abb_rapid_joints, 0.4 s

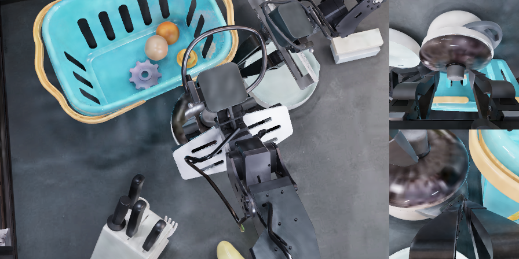R joints 30 8 55 -67 73 146, 68 -209 59, 87 26 -43, 34 -93 13, 0. L joints 9 31 -6 7 22 -12, 107 -144 89, 15 -67 -72, 97 25 -2, 46. Camera 159 38 771, -3 -23 -97, -99 15 0
T_ROB_R: MoveAbsJ [30.3,8.5,55.3,-67.2,73.2,146.2], vmax, fine, tool0;
T_ROB_R: g_MoveTo 0.0;
T_ROB_L: MoveAbsJ [9.5,30.8,-6.3,7.2,21.6,-11.8], vmax, fine, tool0;
T_ROB_L: g_MoveTo 45.8;

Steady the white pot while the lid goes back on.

T_ROB_L: MoveAbsJ [9.7,27.4,-7.3,5.3,25.8,-10.0], vmax, fine, tool0;
T_ROB_L: g_MoveTo 54.9;
